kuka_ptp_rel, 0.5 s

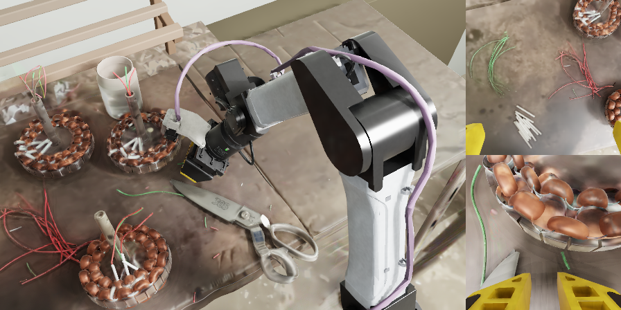R joints 11 111 59 -12 -30 -41, 387 -95 17, 29 56 -77, 86 -51 -5, 19. L joints 12 77 98 -83 7 12, 276 291 307, 48 -2 -88, -2 -100 1, 94. Camera -125 2 702, 58 -21 -78, -33 -94 1

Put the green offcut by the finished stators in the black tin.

R: PTP_REL {A1 -0.10, A2 2.30, A3 0.51, A4 3.49, A5 -0.29, A6 -0.06}
R: GRIP(19.9)
